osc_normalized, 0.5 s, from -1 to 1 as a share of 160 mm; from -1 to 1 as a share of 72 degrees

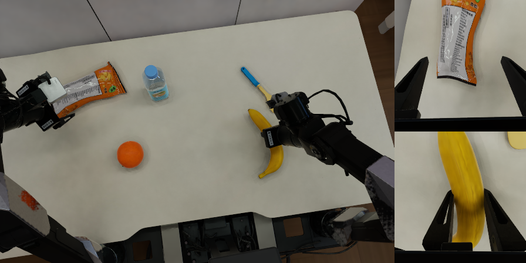R 282 -178 46, 28 23 -93, 17 -97 -19, 37. L 425 356 136, 45 -33 -83, -86 -41 -30, 92. Camera 152 45 840, 20 -3 -98, -14 -99 0

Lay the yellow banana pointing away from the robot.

[-0.003, 0.011, -0.089, -0.004, 0.002, 0.001, -0.44, 0.091, 0.061, -0.101, 0.034, 0.001, -0.084, -0.89]
